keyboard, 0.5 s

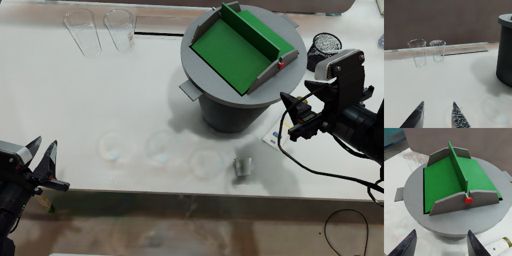R 199 432 285, -47 40 78, 87 5 49, 52. L -284 551 229, 23 17 96, 97 1 -24, 32. Camera 793, 2 90 44, 100 -2 0

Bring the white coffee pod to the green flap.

R> a5 f66 s24 k9 e6 l4 z8
